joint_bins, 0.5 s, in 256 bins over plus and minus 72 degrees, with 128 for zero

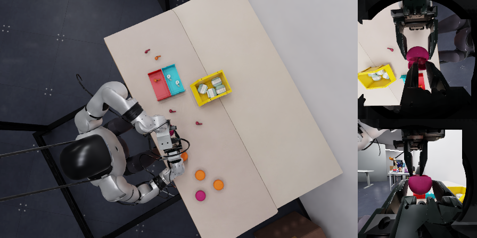R joints -20 -28 16 8 48 -14 67, 258 -27 154, 15 95 26, 99 -16 3, 49. L joints -135 37 -100 -3 -68 54 -53, 251 -9 173, 3 -14 -99, -98 21 -6, 15. Camera 290 -60 1077, 3 8 -100, 92 -40 0

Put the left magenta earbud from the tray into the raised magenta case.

128 128 128 128 128 128 128 19 128 128 128 127 128 128 128 95
